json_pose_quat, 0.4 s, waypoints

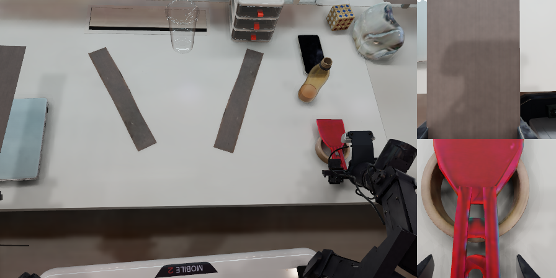R 267 -426 43, 52 -1 -86, -3 -100 0, 61. L 212 408 174, 44 0 -90, -4 -100 -2, 64. Camera -3 10 859, 41 -10 -91, -8 -99 7
{"right": {"position": [0.267, -0.426, 0.043], "rotation": [0.002, 0.963, -0.014, 0.269], "gripper": 0.061}, "left": {"position": [0.212, 0.408, 0.174], "rotation": [0.005, -0.973, 0.023, -0.228], "gripper": 0.064}}

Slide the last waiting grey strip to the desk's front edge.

{"right": {"position": [0.269, -0.371, 0.078], "rotation": [-0.007, 0.965, 0.009, 0.263], "gripper": 0.063}, "left": {"gripper": 0.050}}
